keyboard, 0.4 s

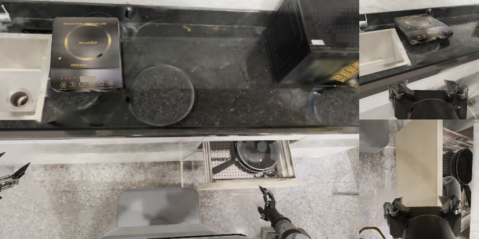R 443 1024 17, -3 82 57, -3 -57 82, 88. L -445 753 121, 29 61 74, 94 -3 -34, 88. Camera 846, 8 94 33, 100 -9 0

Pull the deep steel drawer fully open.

R> a1 f4 w4
